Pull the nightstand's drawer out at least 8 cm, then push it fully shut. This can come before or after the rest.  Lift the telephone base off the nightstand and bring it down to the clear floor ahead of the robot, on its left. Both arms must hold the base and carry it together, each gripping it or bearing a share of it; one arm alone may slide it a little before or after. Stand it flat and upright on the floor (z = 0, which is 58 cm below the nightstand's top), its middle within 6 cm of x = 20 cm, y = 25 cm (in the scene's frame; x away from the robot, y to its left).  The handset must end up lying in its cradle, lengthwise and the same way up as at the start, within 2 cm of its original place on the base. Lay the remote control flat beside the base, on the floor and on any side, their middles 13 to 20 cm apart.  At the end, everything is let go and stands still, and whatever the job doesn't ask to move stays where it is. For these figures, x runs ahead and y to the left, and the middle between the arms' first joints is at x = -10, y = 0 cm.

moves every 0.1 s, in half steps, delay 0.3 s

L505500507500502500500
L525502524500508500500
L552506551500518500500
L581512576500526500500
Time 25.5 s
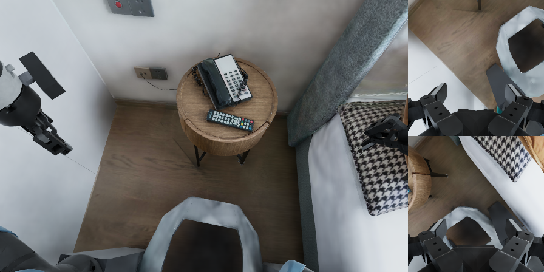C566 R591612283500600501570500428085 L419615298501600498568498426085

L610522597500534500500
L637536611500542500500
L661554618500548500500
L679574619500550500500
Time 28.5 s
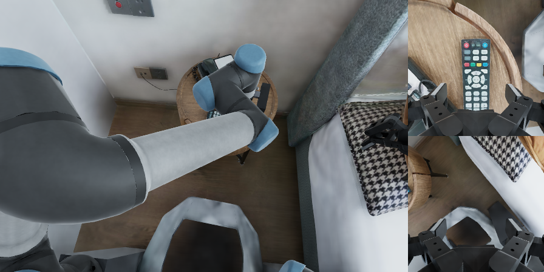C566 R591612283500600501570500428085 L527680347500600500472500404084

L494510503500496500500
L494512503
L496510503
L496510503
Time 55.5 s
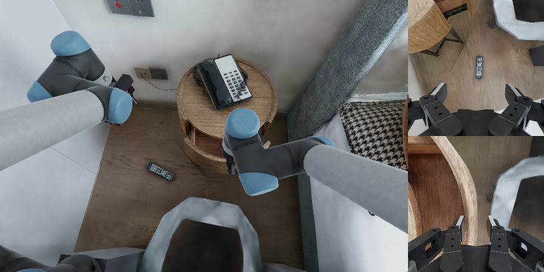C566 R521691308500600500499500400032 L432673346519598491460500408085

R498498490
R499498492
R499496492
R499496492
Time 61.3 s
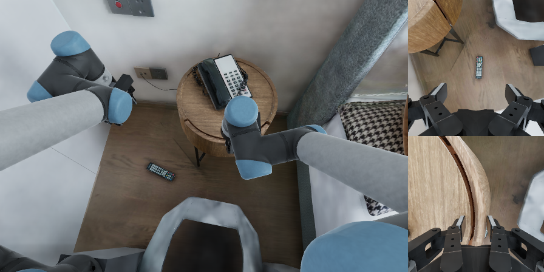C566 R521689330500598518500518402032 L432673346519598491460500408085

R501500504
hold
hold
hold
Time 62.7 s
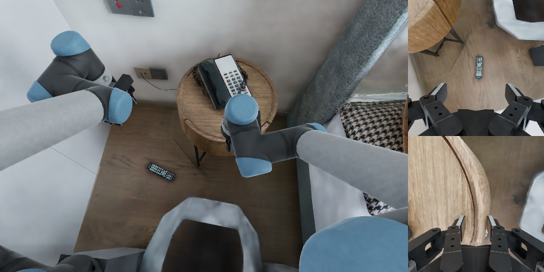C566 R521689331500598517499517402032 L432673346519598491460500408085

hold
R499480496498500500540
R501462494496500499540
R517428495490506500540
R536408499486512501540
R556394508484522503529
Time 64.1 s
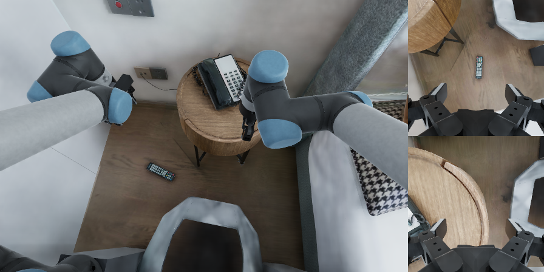C566 R532666332500600505485505401085 L432673346519598491460500408085

R515508566499514504500
R530522629498526509500
R549538672496534513500
R562546680496536513500
R564550655496532511500
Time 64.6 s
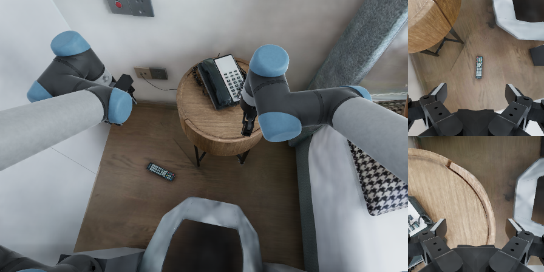C566 R534667339499600505480505402085 L432673346519598491460500408085

R548540603497522507500
R523522545498510502500
R508508509
hold
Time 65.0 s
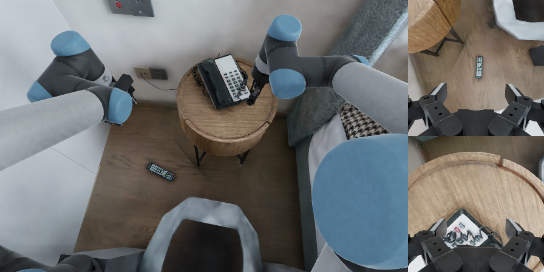C566 R544674369493600504460501408085 L432673346519598491460500408085

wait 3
L505498505
L517494523
L534490551500502498500
L553488578
L571486599499502496500
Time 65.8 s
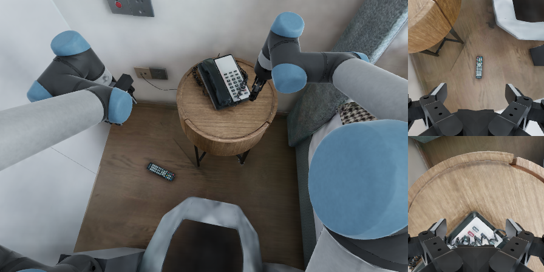C566 R546676373492600504458500409085 L432673347519598491460500408085

L584486612497500494500
L596486620497500493500
L604490623497500493500
L611492624497502494500
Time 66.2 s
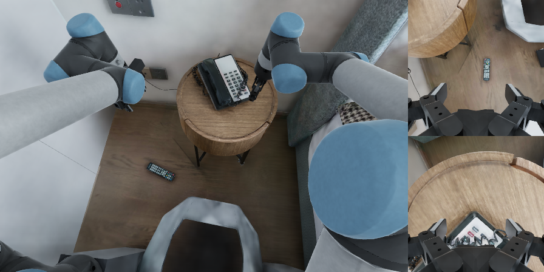C566 R546676373492600504458500409085 L442670361521597491459500409085

L614498619497502494500
L612502609497502494500
L610504597497500493500
L603508582495500493500
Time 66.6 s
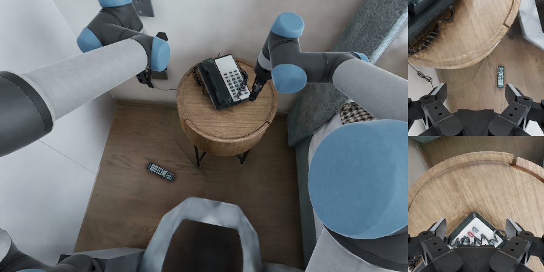C566 R546676373492600504458500409085 L460667384525596489459500409085

L594510570495500495500
L582514556497502496500
L567514542497500496500
L550512529
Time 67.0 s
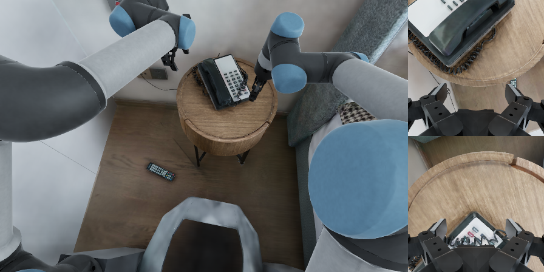C566 R546676373492600504458500409085 L479667401529595487458500409085

L534510516
L517506505
L508506500
L504504499
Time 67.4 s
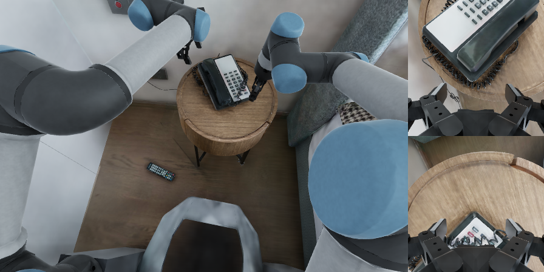C566 R546676373492600504458500409085 L490669409531594486458500409085

L504504499
L504504499
L504504499
hold
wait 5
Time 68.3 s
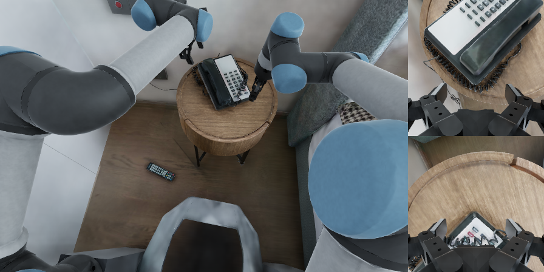C566 R546676373492600504458500409085 L492670409531594486458500409085

R500508500500500500467 L502510502500502500467
R500514502500500500467 L503520504500502500467
R502520502500502500468 L503526504500502500469
R502520502500502500482 L502526502500502498485
R502520502 L502526502
R500518502 L500528502
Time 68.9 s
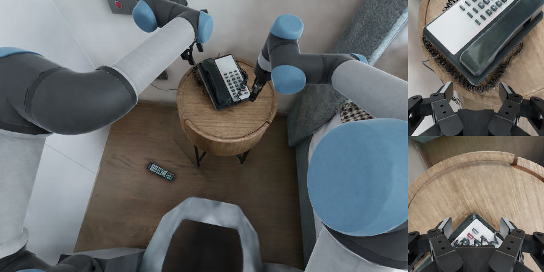C566 R546678373492600503458500409063 L492672410531594485458500409060

R500518502 L498530500
R500518502 L498530500
R500520502 L498530498
R500518502 L498528498
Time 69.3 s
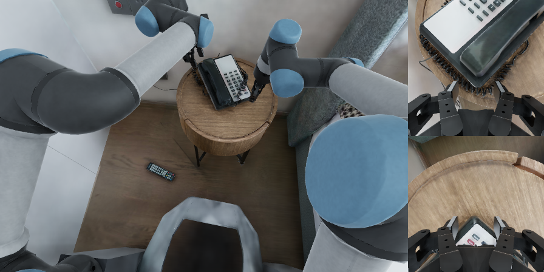C566 R546681373492600503457500410052 L493676410531594485458500409052

R498512502 L496520499
R500510502 L496520499
R500510500 L498520498
R498512502 L498522498
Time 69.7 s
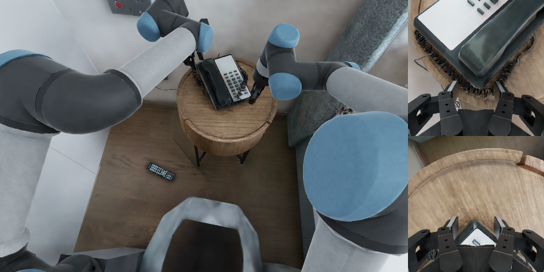C566 R546685373492600503457500410052 L493681410531594485458500409052

R498508502 L498514498
R494506503 L499512496
R493504503 L503512495
R493504503 L501510496
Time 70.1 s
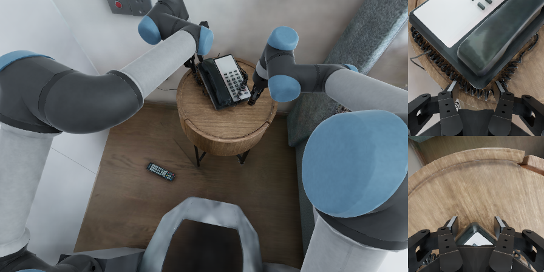C566 R547687373492600503457499410052 L493684410531594485458500409052

R491502504 L504508497
R489500506 L505506495
R487500507 L507506495
R487498507 L507504495
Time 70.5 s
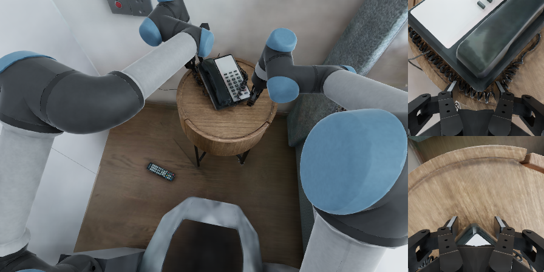C566 R546688373492600503457499410052 L494685410531594485457500410052

R487496505 L506502497
R489496506 L506502497
R491496506 L506502497
R491496506 L506502497
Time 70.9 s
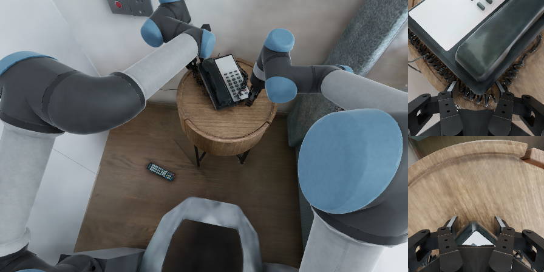C566 R545689373492600503457499410052 L495685410531594485457500410052

R491496504 L506502497
R491496504 L506502497
R491496504 L507502495
R491496504 L507502495
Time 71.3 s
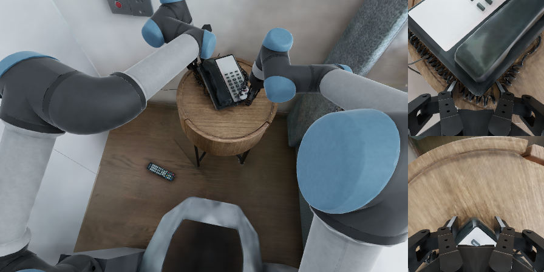C566 R544689374492600503457499410052 L496685409531594485457500410052

R489496504 L507500495
R489496504 L509500494
R487496505 L511500492
R487496505 L511500492
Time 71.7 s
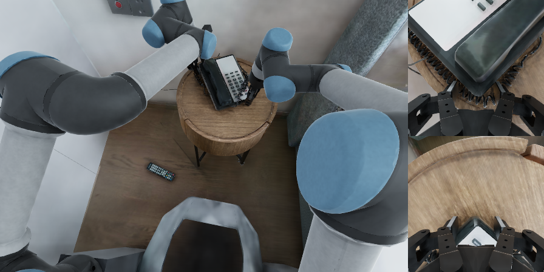C566 R544689374493600503457499410052 L496685409531594485458500409052

R485496505 L513500492
R483496505 L515500491
R483496505 L514500489
R483496505 L514500489
R483496505 L514500489
R483496505 L514500489
R483496505 L514500489
R483496505 L514500489
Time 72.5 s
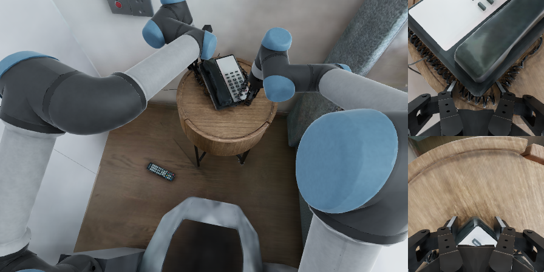C566 R544689374493600503456499410052 L496686409531594486458500409052

R483496505 L514500489
R483496505 L514500489
R483496505 L514500489
R483490505 L514494489
R483484505 L516488489
R481472506 L514476489
R479460506 L512464490
R471450506 L504452487
R462446503 L495448485
R466458504505498503500 L498458488
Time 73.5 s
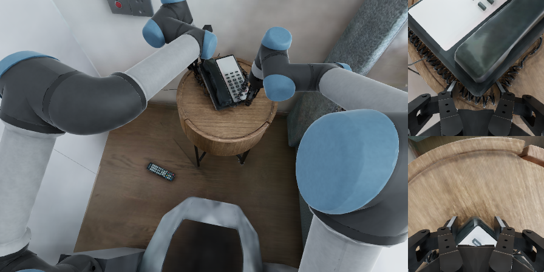C566 R544688373493600501456498410052 L496685409530594485458499409052

R475470507507498503500 L506472491
R481480510507498503500 L513484493
R481480510507498503500 L513484493
R481480510 L513484493
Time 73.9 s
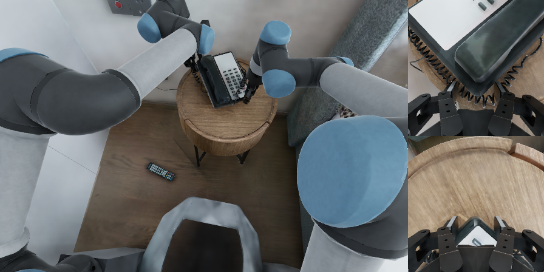C566 R541683372493600501456498410052 L493679408530594485458499409052

R482480512 L513484493
R482480512 L513484493
R481480510 L513484493
R474480505 L506484487
R467480498505496503500 L496484478502500498500
R460480495505494503500 L489482472
R460478493505494503500 L489482472
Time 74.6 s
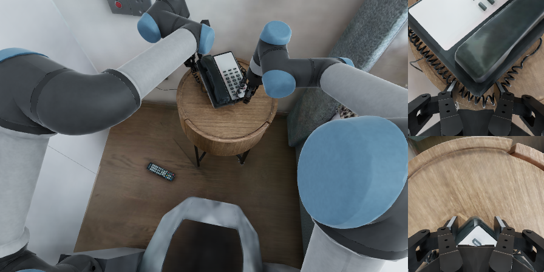C566 R541683372493600502456498410052 L493680408530594485458499409052

R460478493505494503500 L489482472500500498500
R462478493505496503500 L489482472
R460480493505494503500 L488482470500498498500
R464480494507496503500 L491484475
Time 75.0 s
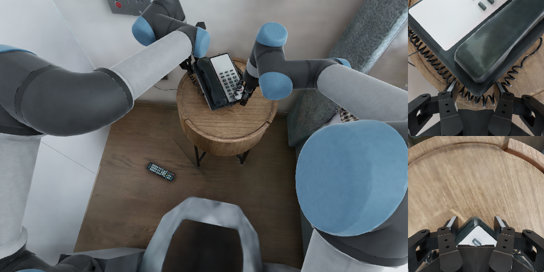C566 R537682369493600501458498409052 L489679404530594486460499408052

R464480494507496503500 L491484473
R464480494507496503500 L491484475501500496500
R462480493504494501500 L489484472
R462480493505494503500 L489484472500498498500
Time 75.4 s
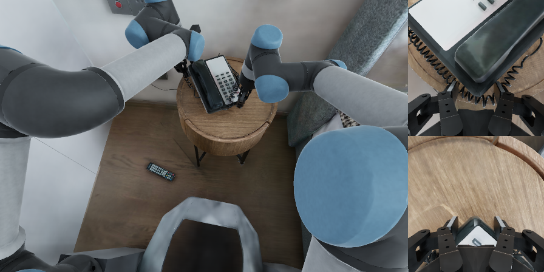C566 R534682367493600501460498408052 L485679401530594486462499408052

R462480493505494503500 L488484470
R460480493505496503500 L488484470500498498500
R460480493507496503500 L487484472
R464480494507496503500 L491484475
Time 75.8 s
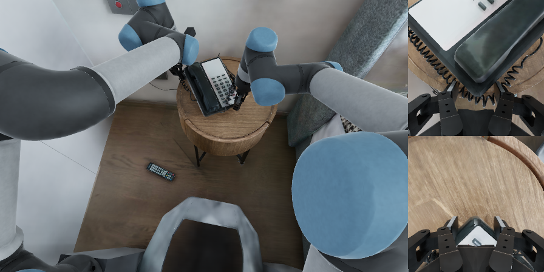C566 R531682364493600501462498408052 L481678397530594487464499407052

R464480494507494503500 L493486475499500496500
R464480494505494503500 L491486473
R462480491505496503500 L488486470501498496500
R462482491505496503500 L488484470
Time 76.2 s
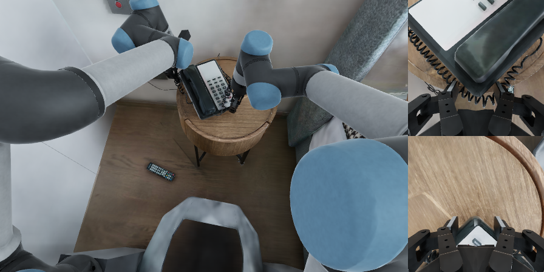C566 R527681361493600501464498407052 L477678393531594488465499406052

R462482491505496503500 L488486470500498498500
R462482493505494503500 L487486472
R462480491507494503500 L487486472500498498500
R464480494507496503500 L491486475
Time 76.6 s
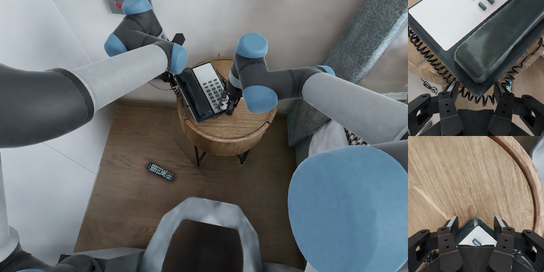C566 R524681358493600500465498406052 L473678389531594489467500406052

R464480494505496503500 L491486475
R464482493505496503500 L489486476499500496500
R462480491505494503500 L487488472
R462480491507496503500 L487488472502498498500
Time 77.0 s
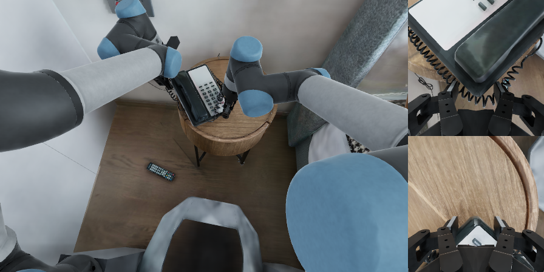C566 R520681356493600501467498405052 L469678386531594489469499405052

R462480491505496503500 L487488472
R462482491505496503500 L486486470
R462482491505494503500 L487486472499500496500
R464482493505496503500 L489488476
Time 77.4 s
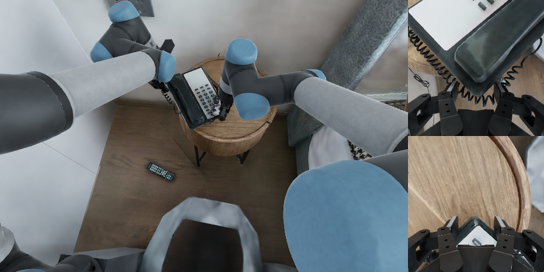C566 R516681353493600500469498405052 L464678382531594490471499404052

R464480493505496503500 L491488475499500496500
R464482493505496503500 L489488474
R464482491505494505500 L486488470500498498500
R464482491507496505500 L486488470
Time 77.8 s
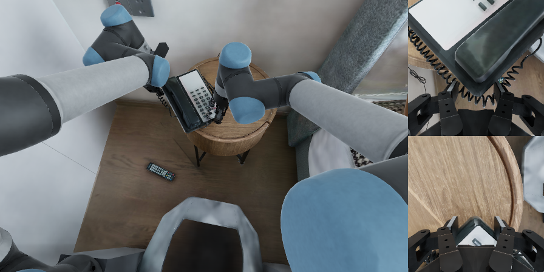C566 R513681350493600500471498404052 L460677378532594490473499404052

R461482489507496503500 L487488472
R461482489505496503500 L485490472501500496500
R462482491505496503500 L485490472
R466482492505496505500 L489490476501500496500
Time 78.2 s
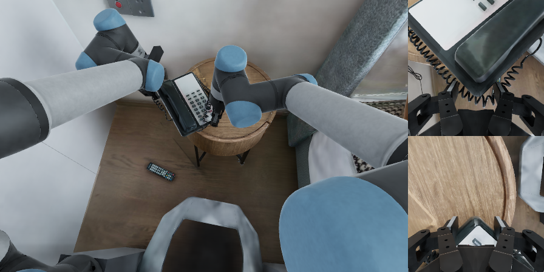C566 R509681347493600500473498404052 L456677374532594491475499403052

R466482492505496503500 L491488475500500498500
R466482490505496503500 L489490474
R461482489505496503500 L484490470500498498500
R461480489505496503500 L485490472
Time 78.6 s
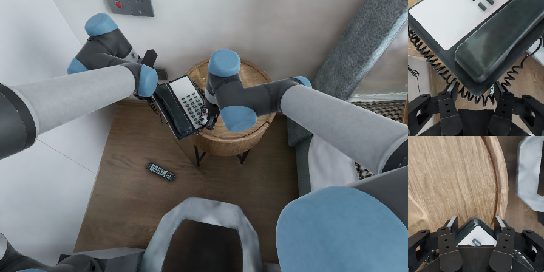C566 R506681344493600500474498403052 L452677370532594492476500403052

R464482491505496503500 L487488472
R463482489505496503500 L487490472502500498500
R463482489505496505500 L485490472502498498500
R466480492505496505500 L487490476
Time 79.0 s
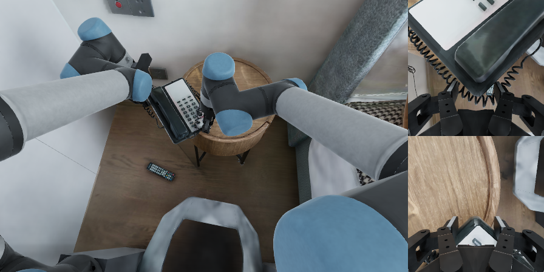C566 R502681341493600500476498403052 L448677366532594492478499402052

R466482492505496505500 L489492476
R464486491505496503500 L487494476
R461486487505496503500 L485494472499500496500
R461486487505496503500 L485494472
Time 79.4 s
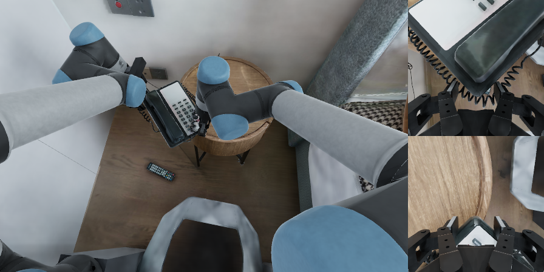C566 R499681338493600499478498403052 L444677362532594493480499402052

R463488487505496503500 L486494470501500496500
R463488487505496503500 L485494472502500498500
R463488489505496505500 L485494472
R466486492505496505500 L490494478500500498500
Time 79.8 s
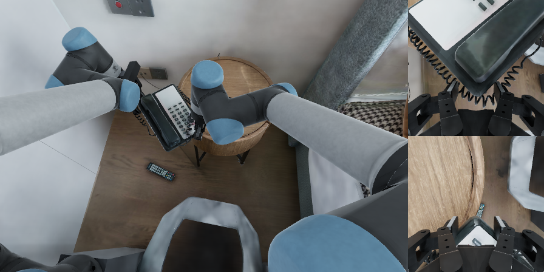C566 R495681334493600499480498402052 L440678358533594493481499402052

R466488490505496505500 L489496476
R465488488505496503500 L487498476502500498500
R461490487505496503500 L485500472
R461490487505496503500 L485500472502500498500
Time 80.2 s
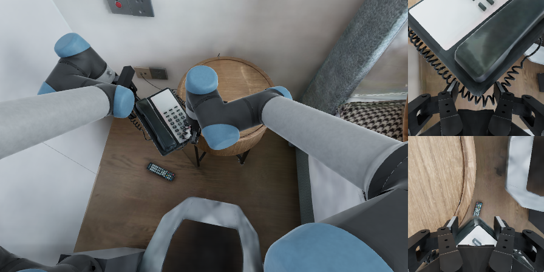C566 R492682332493600499481498402052 L437678354532594493483499402052

R461494487505496505500 L485500472
R463494487505496505500 L485500472499500496500
R463494487505496505500 L485500472
R466494490 L489498476502500498500
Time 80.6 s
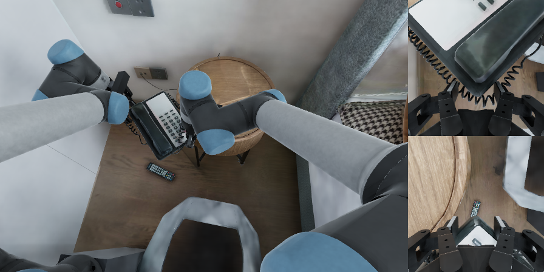C566 R488683328493600499483498402052 L433680350532594494484499401052

R466496490 L490500478
R465498488 L488502478502500498500
R463498487503496504500 L487504474
R465500486503496504500 L487504472
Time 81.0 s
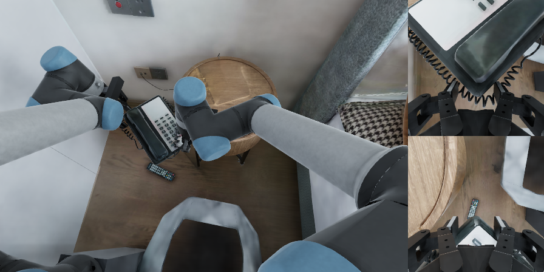C566 R485684325493600500484499401052 L429681346533594495486499401052

R465500486503496504500 L487504472502500498500
R463500487505496503500 L487504474
R463500489505496503500 L485504474500500498500
R468498490503496504500 L490502478
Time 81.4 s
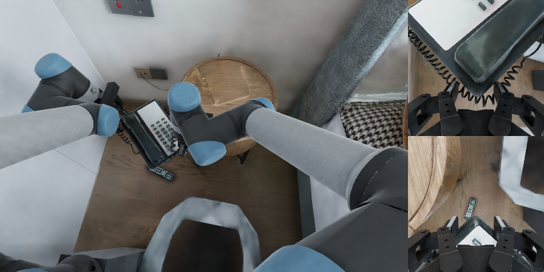C566 R481686322493600499485498401052 L425683342533594495487499401052

R468500490503496506500 L490504478499500496500
R468502490503496504500 L489506476
R465506488503496504500 L487510474501500496500
R465506488 L487510474502500498500
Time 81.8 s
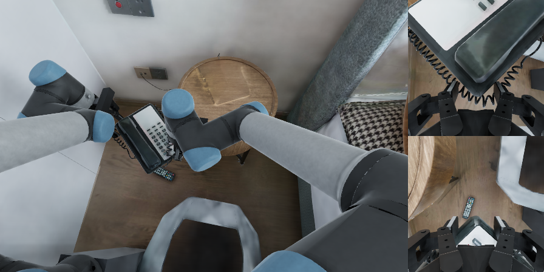C566 R478688319493600499487499401052 L422685339532594495488499401052

R466504490503496506500 L487510476
R465504488505496505500 L487510474502500498500
R465504488505496505500 L487512474
R470502489503496504500 L492510477500500498500
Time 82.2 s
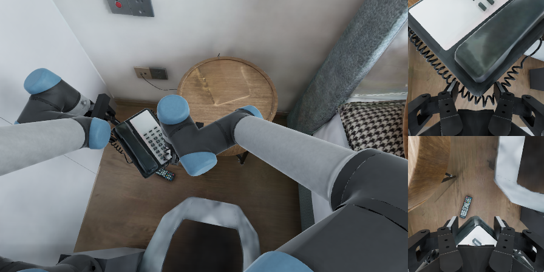C566 R475691317494600499489498401052 L418687335533594496490499400052

R470504493 L492512479
R472508493 L492516479500500498500
R468512492503496506500 L490522478
R470512493505496505500 L492522477500498498500
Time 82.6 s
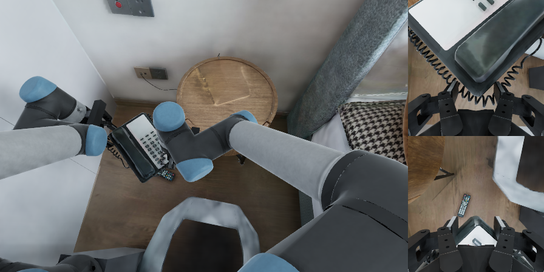C566 R472693314493600499490499400052 L415690331533594497491500400052

R470512493503496504500 L492522477
R470512491503496504500 L492524477
R470512491503496504500 L490524478500500498500
R470508493505496505500 L492520479
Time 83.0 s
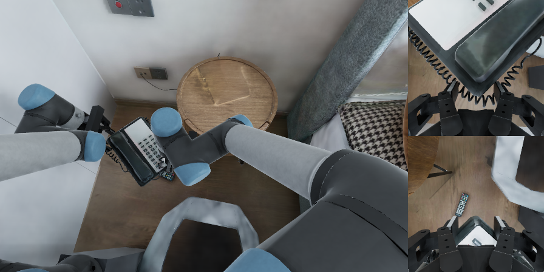C566 R470698312493600499492499400052 L413694328533594498493500400052

R473510495503498506500 L494520481499500496500
R473512495503498506500 L495524483
R473516495 L494528481500500498500
R473516495503496504500 L494528481
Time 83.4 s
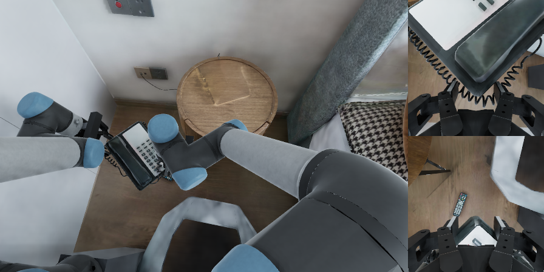C566 R468702310493600499494499400052 L410698325533594498495500400052

R473518495503496504500 L494526479500498498500
R473516495503496504500 L494526479
R473516497503496504500 L494526481
R475510499503496504500 L497522484
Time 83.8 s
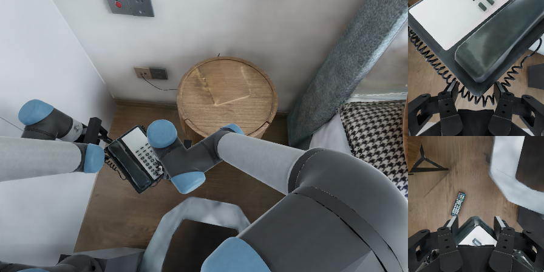C566 R466706308493600499494498400052 L409703323533594499496500400052

R475512499505498505500 L497524484
R475514499505498505500 L497524484500500498500
R475518499503496506500 L497530482
R475518499 L497528482
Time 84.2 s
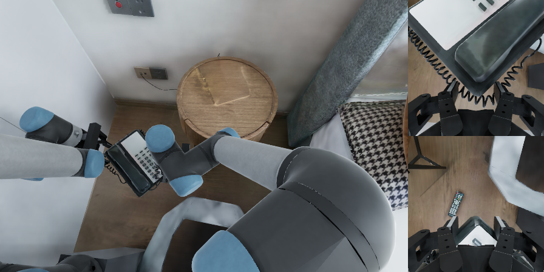C566 R465711307493600498496498400052 L407707321533594499497500400052

R473518499503496504500 L495530483500500498500
R473518499 L495528485
R474516501505498503500 L495530485500498498500
R476512502503498506500 L497524486
